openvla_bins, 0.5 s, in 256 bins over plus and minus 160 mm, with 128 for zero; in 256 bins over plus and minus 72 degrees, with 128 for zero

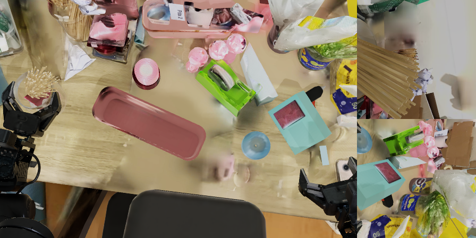R 329 96 978, -19 -74 65, 97 -23 2, 107. L -341 -82 1032, 21 -96 18, 98 21 -4, 94. Camera 1160, 0 -17 -99

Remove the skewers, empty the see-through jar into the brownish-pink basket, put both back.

35 101 90 144 112 101 255 185 132 79 128 130 138 166
